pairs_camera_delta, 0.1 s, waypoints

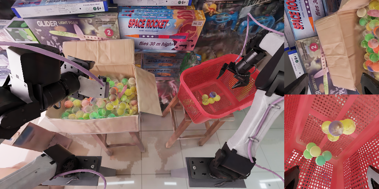R 438 -66 690, -21 56 80, 78 59 -21, 82. L -168 -72 434, 24 -42 88, -22 86 47, 62. Camera 1421, -1 -52 -85

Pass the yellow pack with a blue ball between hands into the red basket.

R: position x=+5 y=-42 z=-62 rotation rx=+4.8 ry=+1.7 rz=-1.5 grip=+1 | L: position x=+0 y=+0 z=+0 rotation rx=+0.2 ry=-0.4 rz=+0.0 grip=+1
